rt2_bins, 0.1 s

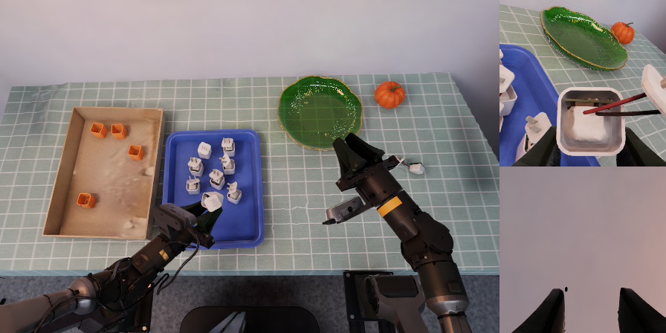R 262 -193 315, 89 45 -7, -40 84 36, 27. L 188 77 165, 67 -67 -31, -52 -73 45, 31. Camera -3 -2 900, 36 -1 -93, -4 -100 0

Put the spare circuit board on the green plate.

0 134 112 121 134 139 108 169 132 137 117 146 138 141 255
